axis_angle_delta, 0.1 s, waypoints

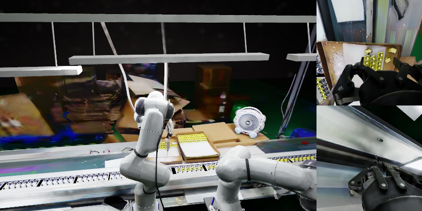R 228 -597 33, 54 27 -80, -45 89 0, 21. L 639 156 234, -1 0 -100, 100 1 -1, 88. Camera -672 244 1124, 91 -11 -40, -12 -99 0

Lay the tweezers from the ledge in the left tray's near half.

right position: 0.6 -0.5 -1.4; rotation: -0.08 0.65 -0.75 1.1; gripper: 2.0
left position: 0.0 0.1 0.0; rotation: 0.08 -0.99 0.14 0.5
